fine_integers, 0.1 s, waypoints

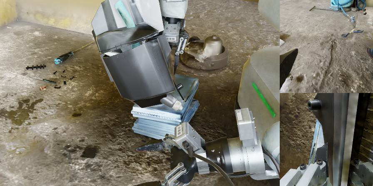R 264 -129 241, -1 14 -99, 99 -16 -3, 18. L 396 249 225, 95 -15 -27, -15 -99 4, 101. Camera 426 757 708, -7 -85 -52, -100 7 2
26450,-12907,24098,-23101,-19584,-1269,1785,39607,24895,22491,24093,-1420,18147,10140

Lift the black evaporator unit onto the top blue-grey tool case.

20882,-16248,23895,-23407,-19162,-1230,0,39603,24859,22480,24095,-1420,18145,10140
